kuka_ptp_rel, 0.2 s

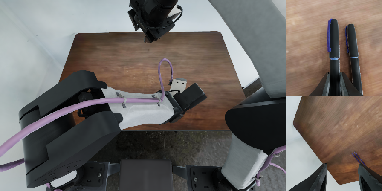R joints 33 118 136 -80 -5 78, 387 22 292, 35 33 -88, -60 -64 -48, 39. L joints -59 117 69 -13 -25 -40, 297 -108 31, 58 -16 -80, -23 -97 3, 12. Camera 53 1 555, 44 4 -90, 4 -100 -3

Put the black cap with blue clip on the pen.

R: GRIP(40.0)
L: PTP_REL {A1 -0.06, A2 0.79, A3 -0.29, A4 0.95, A5 -0.20, A6 -0.10}
L: GRIP(0.0)
